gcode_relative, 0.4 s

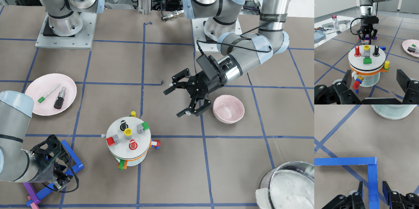R 699 -241 41, -13 23 -96, 75 66 6, 38. L 530 92 205, 39 -82 -41, -90 -44 2, 82. Camera 876 14 801, -50 5 -86, 1 100 5

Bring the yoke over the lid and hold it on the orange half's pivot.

T1 G91 G1 X-0.7 Y1.6 Z-5.4 A0.0 B0.0 C0.0 S34.3
T2 G91 G1 X0.0 Y0.0 Z0.0 A0.0 B0.0 C0.0 S81.4
